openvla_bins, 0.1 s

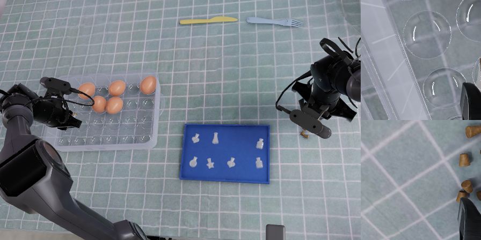R 333 -17 853, 23 35 91, -76 -51 39, 13. L -305 5 976, 23 22 95, 92 27 -28, 14. Camera 863, -21 -38 -90

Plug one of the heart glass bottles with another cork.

129 128 129 127 128 129 33 128 128 129 128 128 129 22
